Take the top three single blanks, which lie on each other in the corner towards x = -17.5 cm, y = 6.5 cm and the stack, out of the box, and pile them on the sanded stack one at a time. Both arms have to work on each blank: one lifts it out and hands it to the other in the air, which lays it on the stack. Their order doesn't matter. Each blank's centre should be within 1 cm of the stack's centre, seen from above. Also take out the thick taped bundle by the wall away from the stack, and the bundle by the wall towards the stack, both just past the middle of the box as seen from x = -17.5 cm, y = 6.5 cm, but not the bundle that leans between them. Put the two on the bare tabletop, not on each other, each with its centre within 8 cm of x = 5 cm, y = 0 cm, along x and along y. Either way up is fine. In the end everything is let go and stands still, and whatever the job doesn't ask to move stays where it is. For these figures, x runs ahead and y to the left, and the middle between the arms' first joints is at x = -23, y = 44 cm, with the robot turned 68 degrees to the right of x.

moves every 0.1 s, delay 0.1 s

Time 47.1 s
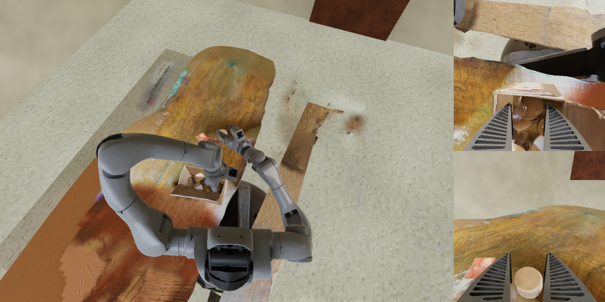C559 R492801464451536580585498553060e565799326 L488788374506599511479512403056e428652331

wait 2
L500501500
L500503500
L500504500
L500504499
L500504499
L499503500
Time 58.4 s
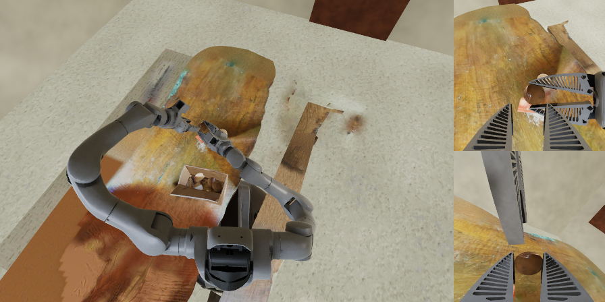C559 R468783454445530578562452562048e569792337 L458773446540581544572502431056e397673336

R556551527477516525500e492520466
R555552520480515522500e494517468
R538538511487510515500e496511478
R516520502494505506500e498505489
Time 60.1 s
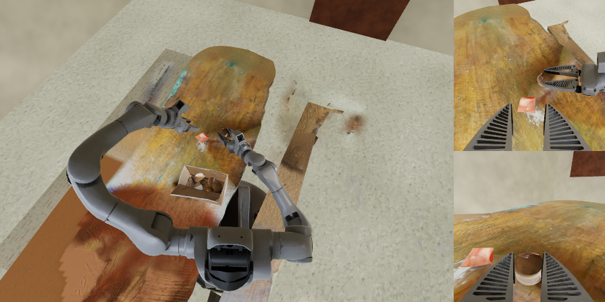C559 R492809464451536579585500553048e566800323 L458773446540581544572502431056e397673336

R500503500
R500503500501500499514
R500502500501500499513
R500502500500500500507
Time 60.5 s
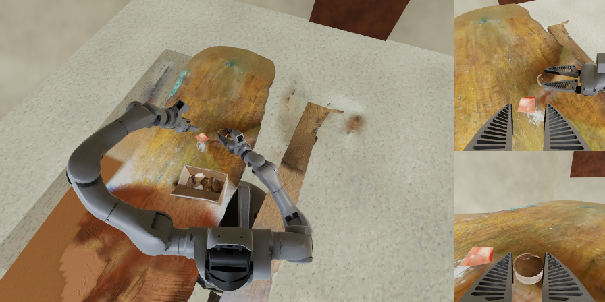C559 R492810464451536579585500553056e566800323 L458773446540581544572502431056e397673336

hold
hold
hold
R500496500
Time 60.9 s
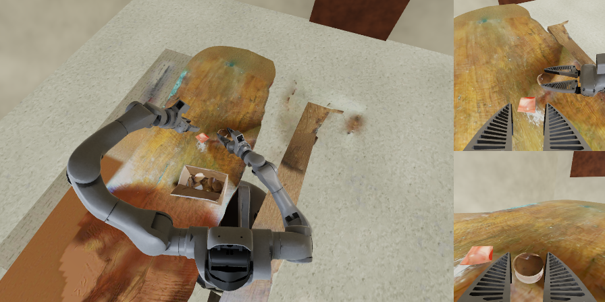C559 R492810464451536579585500553059e566800323 L458773446540581544572502431056e397673336

R500492500
R500487500
R500482501
R500480501
R500481501
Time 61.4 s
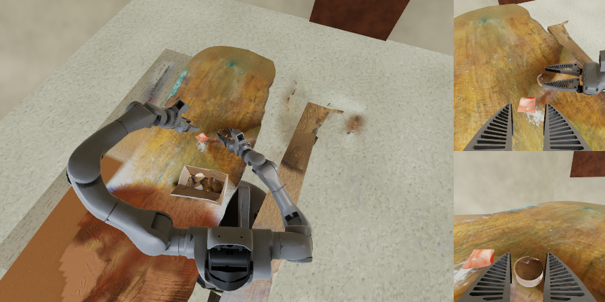C559 R493806463451536579585500553059e566800324 L458773446540581544572502431056e397673336

R499481501
R499485501
R499490501
R500495501
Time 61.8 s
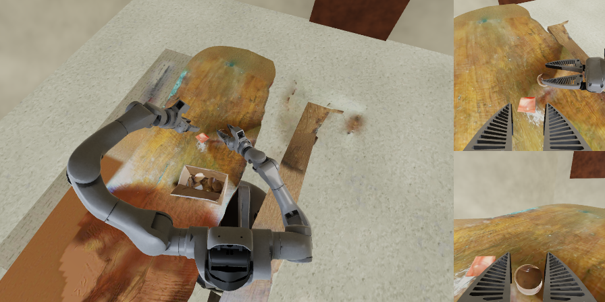C559 R493802463451536579585500553059e565799326 L458773446540581544572502431056e397673336

R500496501
R500496501
R500496501
R500496501
R500497500
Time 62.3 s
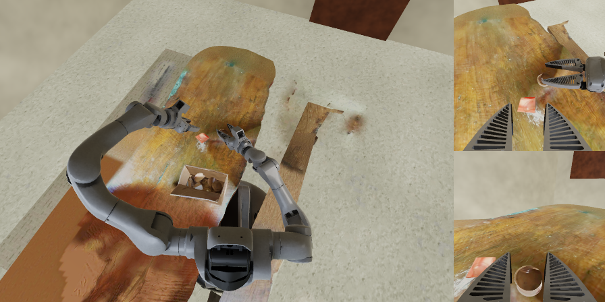C559 R493801464451536579585500553059e565799326 L458773446540581544572502431056e397673336

hold
hold
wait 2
L516494488499504502500e505493497
L552481452497515506500e518476489
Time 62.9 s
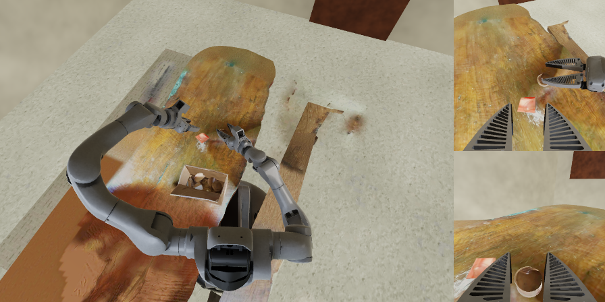C559 R493800464451536579585500553059e565799326 L458773446540581543572502430056e398671335

L581473403494527513500e533457475
L571482366491533523500e545448462
L530502355489530530500e550451455
L490514376490522531500e546463455
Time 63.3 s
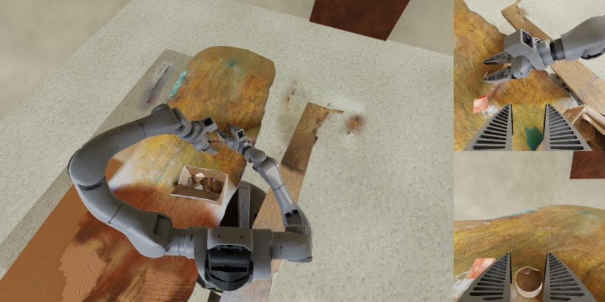C559 R493800463451536579585500553059e565799326 L483766403533592520541505409056e409657325

L476512422495513523500e531478467
L484505469499505511500e514491484
L495500493500501503500
L499499498
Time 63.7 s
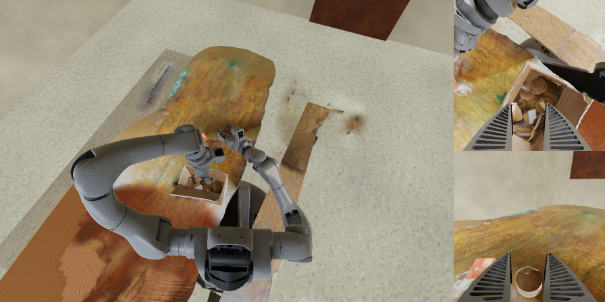C559 R493800463451536579585500553059e565799326 L478770376511599511524508403056e420649314

L499499498
hold
hold
hold
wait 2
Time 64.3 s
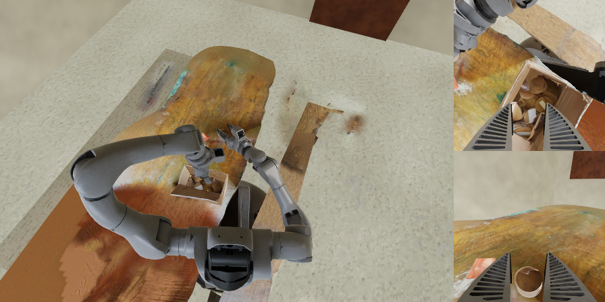C559 R493800463451536579585500553059e565799326 L477770376511599511524508403056e421648314

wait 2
L503506500499500501500e508498505
L509519499498499503500e524496516
L517534501497497504500e540497528
L519545499496497506500e550501536
L517545498496497506500e549505534
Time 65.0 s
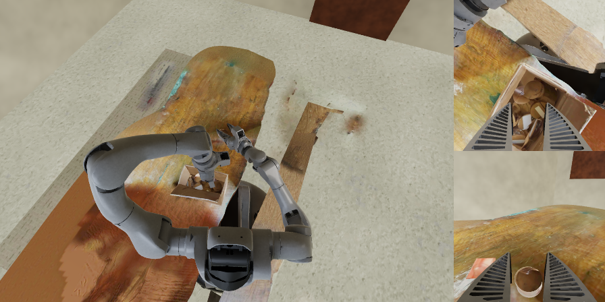C559 R493800463451536579585500553059e565799326 L481779374506600507527505404056e430648320

L512533498497498504500e535506524
L505515501e516503511
L502504502
L502501502
